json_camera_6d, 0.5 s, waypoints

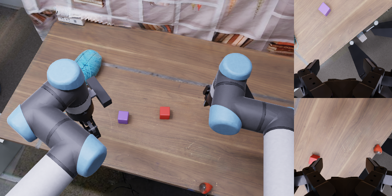R 216 61 967, -1 48 88, 28 84 -46, 85. L -185 85 899, -1 48 88, 58 71 -39, 85. Camera 1132, 0 -49 -87
{"right": {"position": [0.216, 0.061, 0.967], "rotation": [0.961, -0.235, 0.144, 0.276, 0.844, -0.460], "gripper": 0.085}, "left": {"position": [-0.185, 0.085, 0.899], "rotation": [0.814, -0.506, 0.287, 0.581, 0.714, -0.390], "gripper": 0.085}}

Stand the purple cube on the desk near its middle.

{"right": {"position": [0.056, 0.022, 1.103], "rotation": [0.997, -0.063, 0.042, 0.075, 0.872, -0.483], "gripper": 0.085}, "left": {"position": [-0.185, 0.085, 0.899], "rotation": [0.814, -0.506, 0.287, 0.581, 0.714, -0.390], "gripper": 0.085}}
